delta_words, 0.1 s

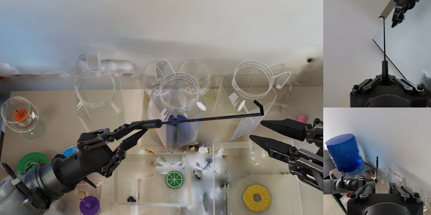R 133 480 174, -73 48 49, 63 17 76, 29. L -35 645 243, 83 -42 37, 56 59 -58, 14. Camera 962, 0 92 40, 100 0 0

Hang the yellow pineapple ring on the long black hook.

R right 5 down 58 away 8 tipnear 7 ccw 4 tipright 13 open 12 L left 14 near 6 tipaway 2 cw 1 tipleft 4 close 14
